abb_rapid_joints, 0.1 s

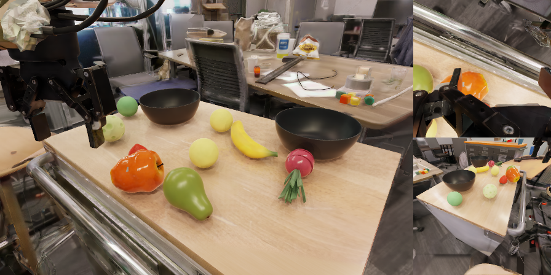R joints 1 -35 -6 -159 -7 121 -25, 322 -40 127, -6 -4 -100, -40 92 -1, 88. Camera 207 -385 292, 68 57 -47, 63 -78 -3
MoveAbsJ [0.6,-34.5,-6.1,-158.9,-7.0,121.4,-24.6], vmax, fine, tool0;
g_MoveTo 87.6;

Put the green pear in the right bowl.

MoveAbsJ [2.0,-28.3,-11.3,-153.9,-9.6,122.9,-40.1], vmax, fine, tool0;
g_MoveTo 88.2;
